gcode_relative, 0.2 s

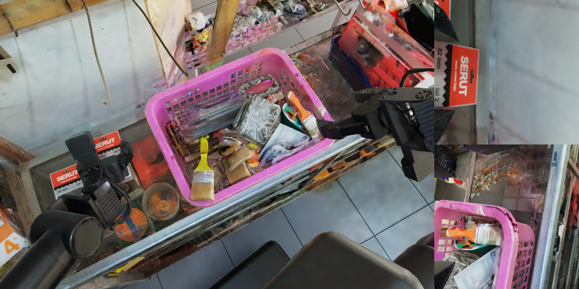R 300 -362 207, 58 -6 -81, 0 100 -8, 103. L 601 120 35, 72 -18 -67, -22 -97 2, 90. Camera 179 48 840, 30 -21 -93, -58 -82 0

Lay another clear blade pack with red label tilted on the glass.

T2 G91 G1 X0.7 Y1.1 Z-8.2 A0.0 B0.3 C0.3 S72.0
